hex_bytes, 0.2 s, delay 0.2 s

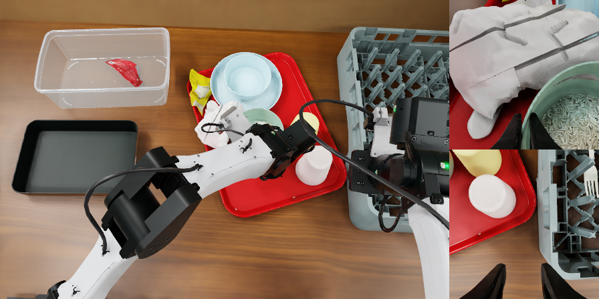R 250 610 225, 5 93 36, 99 -1 -12, 28. L 29 775 365, -32 74 60, 77 -16 61, 8. Camera 817, 0 91 41, 100 0 0

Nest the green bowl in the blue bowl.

800800800800800800B468ED81E70E81B80781AFC7
